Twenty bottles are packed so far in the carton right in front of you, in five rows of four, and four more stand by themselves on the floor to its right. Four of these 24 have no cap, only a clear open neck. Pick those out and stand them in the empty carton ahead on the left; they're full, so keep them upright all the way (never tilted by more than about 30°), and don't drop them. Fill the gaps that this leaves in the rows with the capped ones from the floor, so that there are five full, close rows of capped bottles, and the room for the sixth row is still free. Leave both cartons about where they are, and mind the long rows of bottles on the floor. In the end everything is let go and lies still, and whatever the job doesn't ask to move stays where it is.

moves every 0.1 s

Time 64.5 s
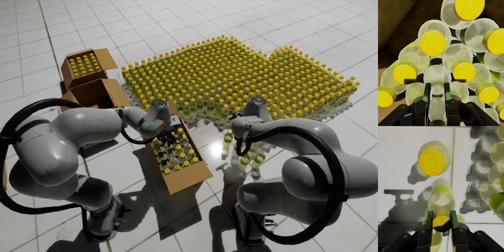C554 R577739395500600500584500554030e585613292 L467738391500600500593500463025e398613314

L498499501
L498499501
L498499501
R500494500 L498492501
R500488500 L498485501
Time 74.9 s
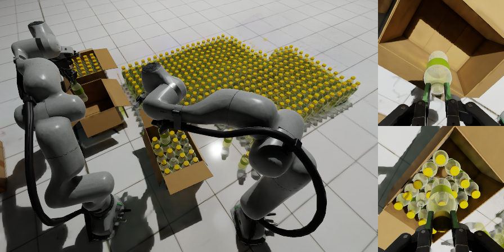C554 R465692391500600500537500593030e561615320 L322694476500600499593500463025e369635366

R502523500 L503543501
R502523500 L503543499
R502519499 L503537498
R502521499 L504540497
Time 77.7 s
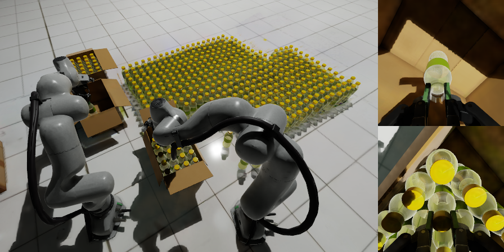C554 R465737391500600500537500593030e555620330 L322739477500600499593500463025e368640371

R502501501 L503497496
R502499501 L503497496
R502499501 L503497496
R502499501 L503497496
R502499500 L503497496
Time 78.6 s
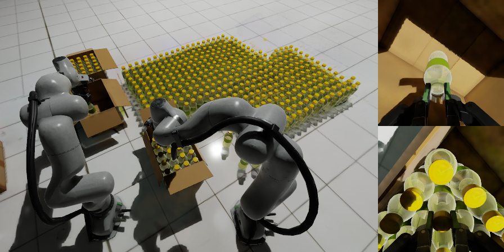C554 R465737391500600500537500593030e554620331 L323739476500600500593500463025e369639370

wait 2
L499501502
L499501502
L499501502
L499501502
L499501502
L499501502
L499501502
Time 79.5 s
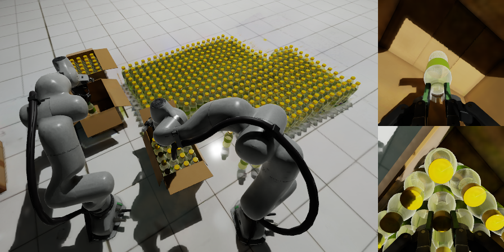C554 R466737391500600500537500593030e555620330 L323738475500600500593500463025e369639370

L499501502
L499501502
L499501502
L499501502
R499500500500500500516 L499501502500500500521
R499500500500500500516 L499501502500500500521
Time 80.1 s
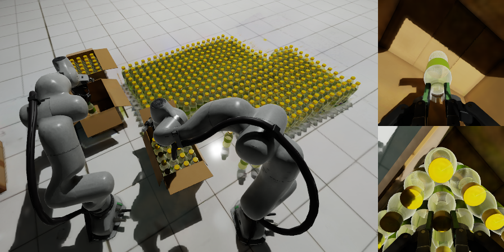C554 R466737391500600500537500593033e555619330 L323738476500600500593500463030e369639370

R499500501500500500516 L499501502500500500521
R500501500500500500510 L500502500500500500512
R500503500 L500504499
R501505499 L500505499
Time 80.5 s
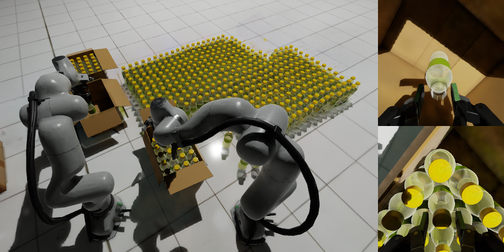C554 R465735391500600501537499593046e555619329 L322738476500600500593500463046e369639370

R501506499 L500505499
R501507499 L500505499
R501507499 L500505499
R501507499 L500505499
R501507499 L500504499
R500507498 L500504499
R500498499 L500494499
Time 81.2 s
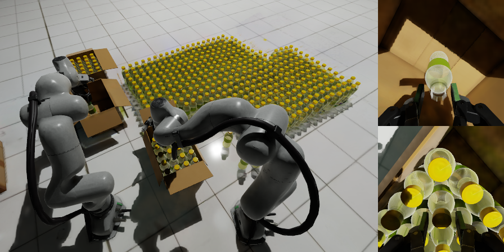C554 R466736391500600501537499593046e555619329 L322738476500600500593500463046e369639370

R499490499 L500485499
R499475500 L500469499
R499462499 L500455498
R507455499 L506448491
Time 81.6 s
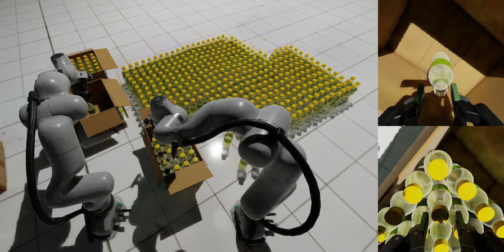C554 R466730392499600503537497593046e557618327 L322732478499600502593501463046e369638369

R514453498497500499500 L511447484
R529462499496500500500 L529456469
R542472501495499500500 L545466456497499500500
R553483503495499500500 L562479442496499500500
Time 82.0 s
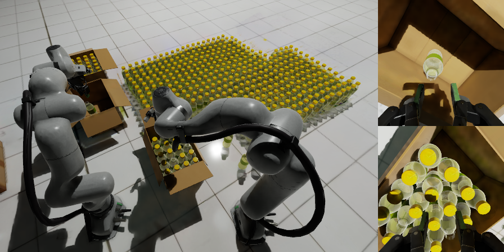C554 R472719395500600505538496592046e562615321 L329720475501600503592500462046e372631363

R560490502495499500500 L572486430496498501500
R561495500495499500500 L576492424497498501500
R560496498495498500500 L575494423
R559497497495498501500 L573497422
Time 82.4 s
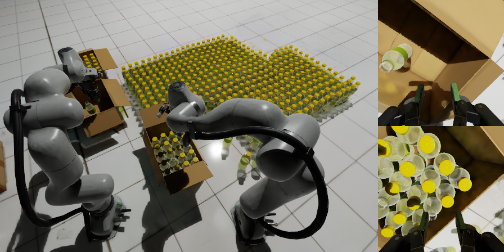C554 R490717399501600504539496592046e568613314 L352717460502600499592498461046e379621348

R558498497495498501500 L571498422501498502500
R558499497496498501500 L570498423501498503500
R557499498496498501500 L569498425501498503500
R556500498496498501500 L568497427501497503500
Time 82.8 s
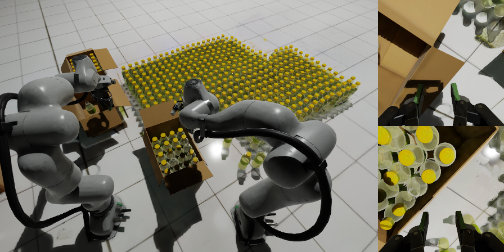C554 R507717402502600503539496592046e573612308 L376717442503600498592497461046e385614330

R555500499496499502500 L567497429502497503500
R555500499496499502500 L565498430502497503500
R555499500496498502500 L565498431503497503500
R554499500497498502500 L565498432503497502500
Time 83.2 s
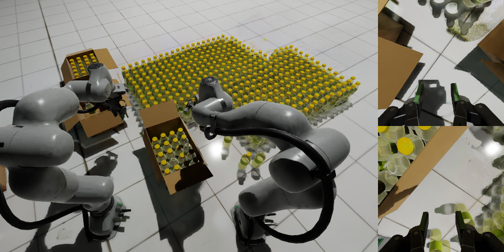C554 R524717405502600503539497592046e577612304 L398717425501600497592498460046e388612314

R554500501497498502500 L566497434503497501500
R554501501497498502500 L567497435503497501500
R554502502497498501500 L566497436503497501500
R555504503498498501500 L566497437502497500500
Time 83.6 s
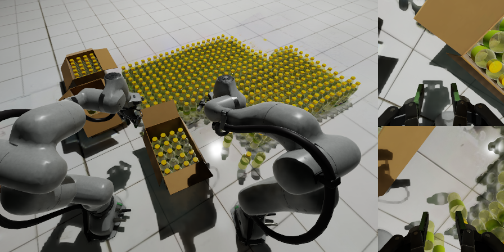C554 R540717408500600501540499592046e580612301 L421717409500600498592499460046e389613301

R555506504 L566497437502496500500
R554510505 L565497437502496500500
R551514507 L564497437501496501500
R541518507 L564497438501497501500
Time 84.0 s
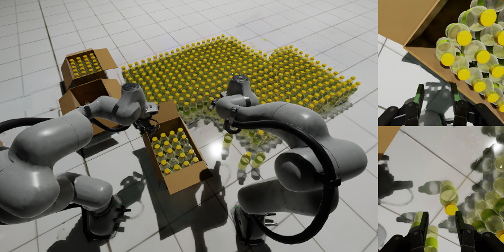C554 R556720410499600500540500592046e581612300 L443717393501600500592499460046e388614293

R533521506 L563497439501497501500
R520521506 L560499442500497501500
R512520506 L556500446500496501500
R507514506 L551502454500496501500
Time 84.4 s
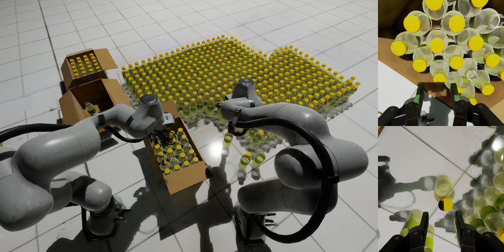C554 R561725410499600501540500592046e582612301 L462719376500600500592500460046e388615290

R505509506 L547503461500497500500
R505506506 L540508470500497500500
R505504506 L535511477500497499500
R505503506 L526513485499497499500
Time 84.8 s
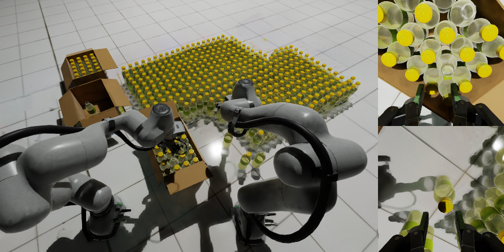C554 R561726410499600500540500592046e582612302 L473721367499600501592501460046e390615290

R505504505 L519513491499497499500
R505504505 L512508495499497499500
R505504505 L509503497500497499500
R505503505 L507499498500497500500
